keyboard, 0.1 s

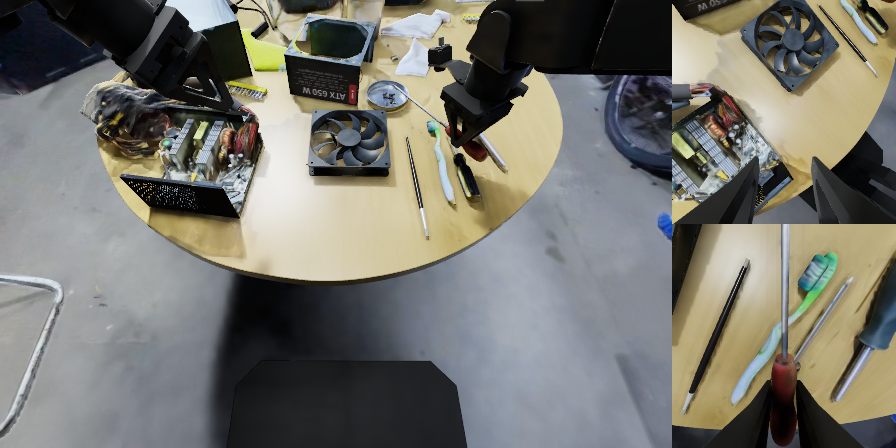R 202 349 359, 1 100 -1, 84 0 54, 19. L -144 229 303, 45 88 17, 69 -23 -69, 39. Base. Camera 407, 0 87 50, 100 0 0

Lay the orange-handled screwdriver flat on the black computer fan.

R> a14 s5 q3 x19
